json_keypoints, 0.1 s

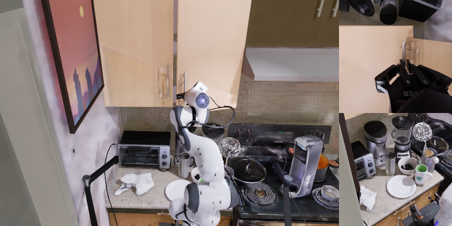R 457 76 732, 90 26 -35, -28 96 -1, 13. Camera -934 46 1397, 87 7 -49, 8 -100 0
{"arm": {"points": [349.1, 44.6, 774.7, 461.5, 60.0, 732.2, 452.3, 91.6, 731.9]}}

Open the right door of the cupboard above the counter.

{"arm": {"points": [308.4, 13.0, 772.1, 418.3, 41.3, 731.9, 411.5, 60.4, 731.8]}}
